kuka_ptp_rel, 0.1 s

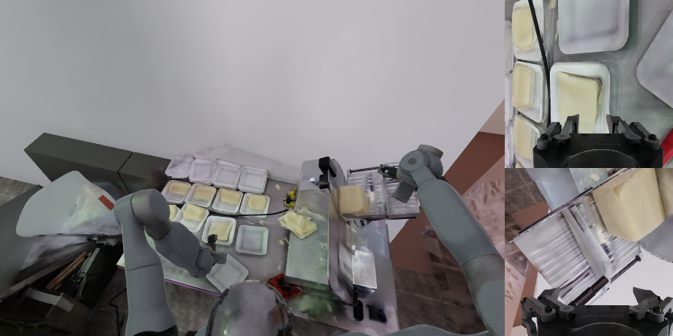R joints -82 -48 47 86 -5 38 -49, 575 -481 498, 54 -24 -80, 48 87 7, 98. L joints 135 69 -43 -117 -77 22 -41, 500 193 57, 67 -3 -74, -74 4 -67, 39. Camera -71 0 1248, 66 4 -75, 8 -100 2

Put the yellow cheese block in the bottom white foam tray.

R: PTP_REL {A1 -0.12, A2 -0.01, A3 0.74, A4 2.76, A5 -3.46, A6 1.42, A7 1.49}
R: GRIP(100.8)
L: PTP_REL {A1 -0.07, A2 0.08, A3 0.08, A4 0.00, A5 -0.08, A6 -0.08, A7 0.10}
L: GRIP(40.1)
